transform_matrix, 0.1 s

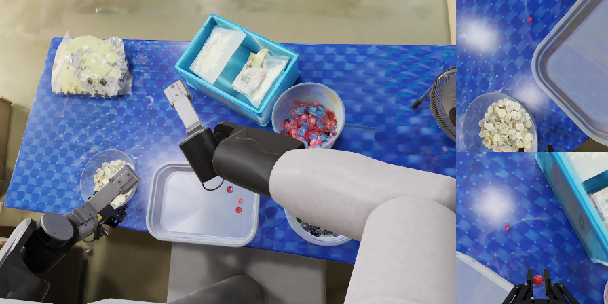R 372 18 93, 33 18 -93, 50 -86 1, 13. L 220 253 91, 34 9 -94, -68 -67 -31, 32. Camera 150 -197 869, 24 22 -94, 6 -97 -22
right matrix: 0.800 0.502 0.328 0.372 0.468 -0.865 0.183 0.018 0.376 0.007 -0.927 0.093; gripper: 0.013
left matrix: 0.654 -0.676 0.339 0.220 -0.737 -0.670 0.086 0.253 0.169 -0.306 -0.937 0.091; gripper: 0.032

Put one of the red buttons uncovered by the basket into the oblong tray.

right matrix: 0.781 0.546 0.302 0.332 0.508 -0.838 0.200 0.020 0.362 -0.003 -0.932 0.093; gripper: 0.000
left matrix: 0.653 -0.677 0.338 0.220 -0.738 -0.669 0.085 0.253 0.169 -0.305 -0.937 0.091
